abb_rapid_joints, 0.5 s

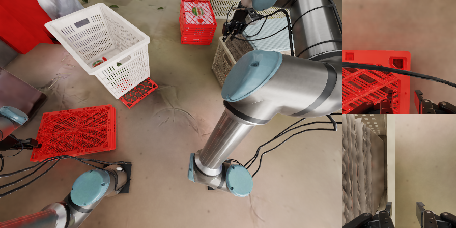R joints 73 -63 60 -94 -86 -30, 729 -369 323, 13 3 -99, -21 98 0, 43. L joints 141 -84 123 -127 -91 42, 179 715 82, 0 -4 -100, -16 99 -4, 38. Camera 64 -2 756, 40 -4 -91, -3 -100 3
T_ROB_R: MoveAbsJ [72.5,-62.6,59.6,-93.6,-86.3,-29.6], vmax, fine, tool0;
T_ROB_R: g_MoveTo 43.0;
T_ROB_L: MoveAbsJ [140.9,-84.3,122.9,-126.6,-91.2,41.7], vmax, fine, tool0;
T_ROB_L: g_MoveTo 38.2;

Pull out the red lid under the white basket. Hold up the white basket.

T_ROB_R: MoveAbsJ [72.7,-62.7,59.8,-93.7,-86.3,-29.4], vmax, fine, tool0;
T_ROB_R: g_MoveTo 42.5;
T_ROB_L: MoveAbsJ [141.1,-84.8,123.0,-126.7,-91.8,42.0], vmax, fine, tool0;
